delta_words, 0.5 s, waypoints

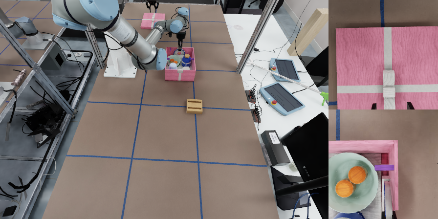R 132 892 1233, 0 100 2, 3 -2 100, 12. L -121 889 1882, -1 100 -1, -100 -1 5, 49. Camera 1004, 0 83 56, 100 0 0

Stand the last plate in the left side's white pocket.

R right 2 up 5 away 2 tipaway 0 open 16 L right 0 close 1
